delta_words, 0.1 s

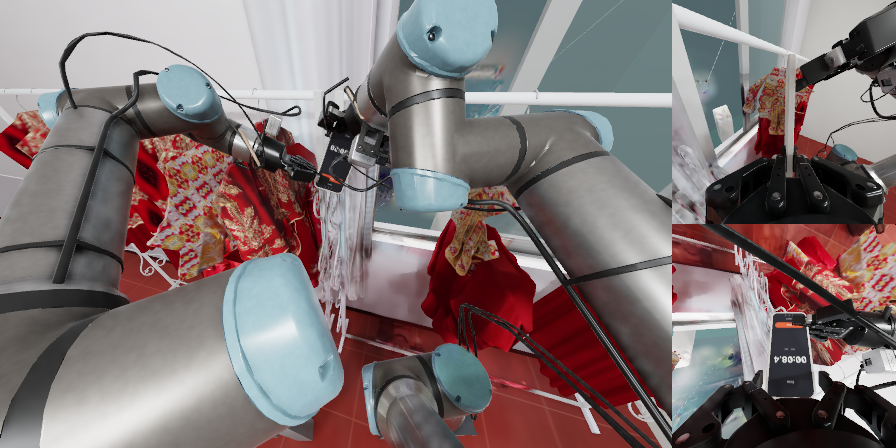R 20 163 481, -25 55 79, -92 -39 -2, 88. L -41 258 474, 87 49 0, 9 -16 -98, 10. Camera 1851, -2 66 75, 100 3 0

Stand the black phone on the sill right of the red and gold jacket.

R left 2 down 6 away 14 tipaway 0 L right 0 close 10
